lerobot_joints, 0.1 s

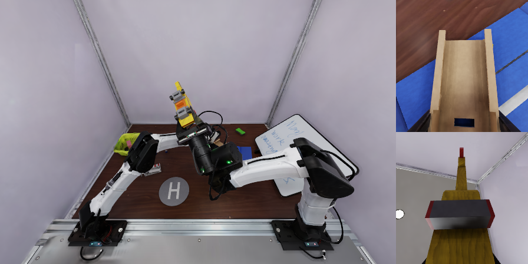R joints 78 108 73 82 40 113, 203 41 425, 73 38 57, -11 89 -45, 44. L joints -49 147 125 -28 -2 -1, 426 -86 37, 44 -46 -77, -74 -67 -2, 64. Camera -171 0 651, 78 1 -63, 0 -100 -1
{"right_j1.pos": 78.0, "right_j2.pos": 108.0, "right_j3.pos": 72.6, "right_j4.pos": 82.1, "right_j5.pos": 39.8, "right_j6.pos": 112.8, "right_grip.pos": 47, "left_j1.pos": -49.2, "left_j2.pos": 147.4, "left_j3.pos": 125.3, "left_j4.pos": -28.3, "left_j5.pos": -1.7, "left_j6.pos": -0.5, "left_grip.pos": 69}

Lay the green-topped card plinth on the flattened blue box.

{"right_j1.pos": 78.0, "right_j2.pos": 108.0, "right_j3.pos": 72.6, "right_j4.pos": 82.1, "right_j5.pos": 39.8, "right_j6.pos": 112.8, "right_grip.pos": 0, "left_j1.pos": -49.3, "left_j2.pos": 148.2, "left_j3.pos": 124.7, "left_j4.pos": -26.3, "left_j5.pos": -0.2, "left_j6.pos": 0.1, "left_grip.pos": 24}
